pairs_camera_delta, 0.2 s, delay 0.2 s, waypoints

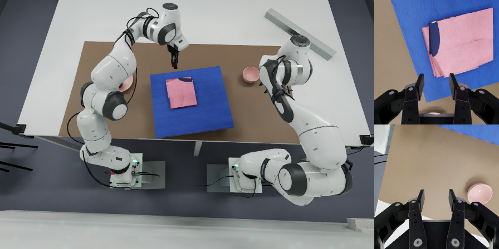R 416 -198 996, 1 32 95, -40 -87 30, 47. L -67 -360 1103, 1 44 90, -8 89 -44, 45. Camera 1179, 0 -33 -94

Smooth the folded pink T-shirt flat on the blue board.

R: position x=+0 y=+0 z=+0 rotation rx=-0.2 ry=+0.1 rz=+0.1 grip=-1 | L: position x=-37 y=+25 z=-36 rotation rx=+4.7 ry=-0.5 rz=-0.3 grip=+5
